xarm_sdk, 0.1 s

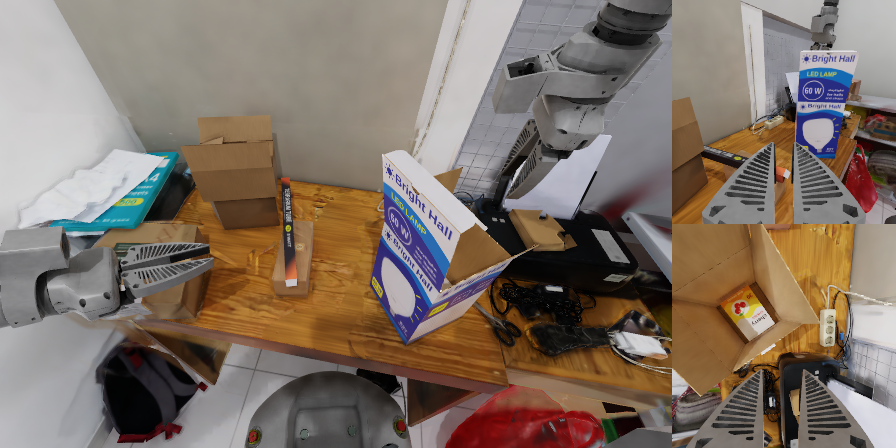R 422 -331 380, 17 -12 -98, 96 -22 19, 48. L 332 216 297, 42 -87 -25, -90 -43 0, 22. Base. Head -4 48. Camera 55 22 679, 67 -7 -74, -6 -100 4
right.set_servo_cartesian([421.8, -330.9, 380.4, 169.1, 4.3, 76.4])
right.set_gripper_position(337)
left.set_servo_cartesian([332.4, 216.4, 296.7, 179.4, -75.8, -63.8])
left.set_gripper_position(158)
base.move(0.0, 0.0, 0.0)
head.move(-4.1, 48.2)

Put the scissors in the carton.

right.set_servo_cartesian([421.8, -330.9, 380.4, 169.2, 4.3, 76.4])
left.set_servo_cartesian([332.1, 216.4, 297.0, 179.5, -75.8, -63.9])
left.set_gripper_position(167)
base.move(0.0, 0.0, -0.6)
